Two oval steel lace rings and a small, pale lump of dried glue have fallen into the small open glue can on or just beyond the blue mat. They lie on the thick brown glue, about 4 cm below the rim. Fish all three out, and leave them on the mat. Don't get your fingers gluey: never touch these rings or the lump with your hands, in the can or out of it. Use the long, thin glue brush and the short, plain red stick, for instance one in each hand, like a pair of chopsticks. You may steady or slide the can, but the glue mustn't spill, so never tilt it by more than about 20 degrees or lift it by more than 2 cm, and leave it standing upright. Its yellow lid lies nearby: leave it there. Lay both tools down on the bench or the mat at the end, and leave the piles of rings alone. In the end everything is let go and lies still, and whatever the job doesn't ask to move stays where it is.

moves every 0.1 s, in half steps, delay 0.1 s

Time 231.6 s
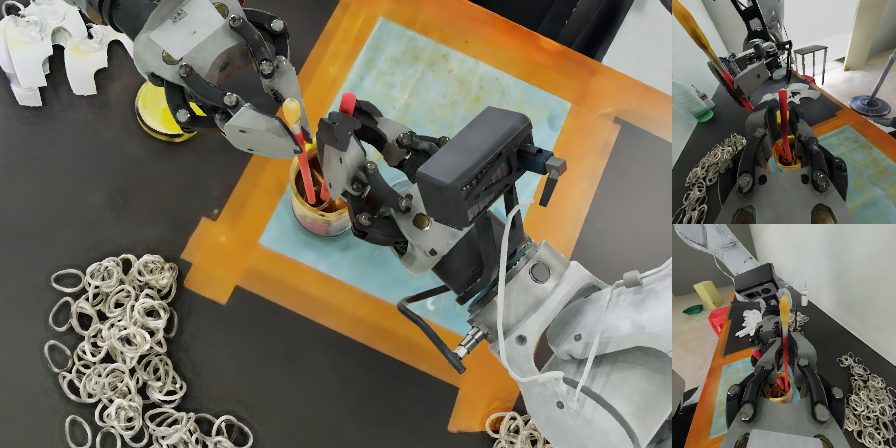C575 R500607290571501430430510429006e440545382 L506620301428497570569516571012e601564276

R489504517493500495495 L504506487506502503490
R490504521494500497495 L503508485507500501490e493526517
R492504520492500497495 L503508485507500501490e495526516
R497504520493502499495e498516519 L498504483509498500490
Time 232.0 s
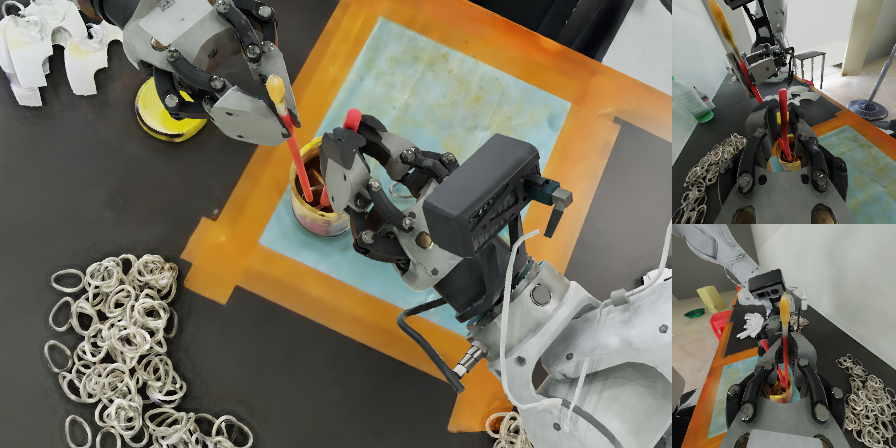C575 R498606293572495431431507428006e439547384 L507620298429492570569514571012e599567278

R501506520494502501495e498516519 L496504484509500500490
R505502513 L495504487506500499490
R507500510496500500495 L494508489
R505498506 L498504496
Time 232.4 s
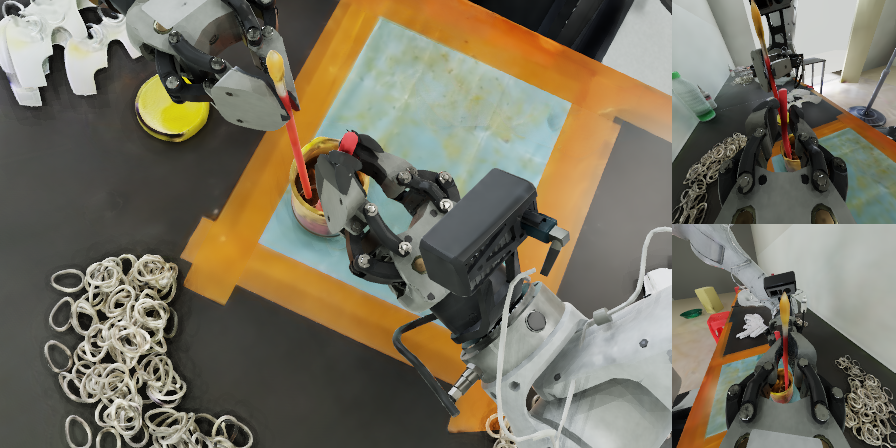C575 R499607296571493430430504429006e439548386 L505620295429489569569510572012e596570281

R503496501 L500500504
R499488498 L501492506
R499482498 L501482502e520498492
R500478496504502498495 L508478507498502501490e532492488
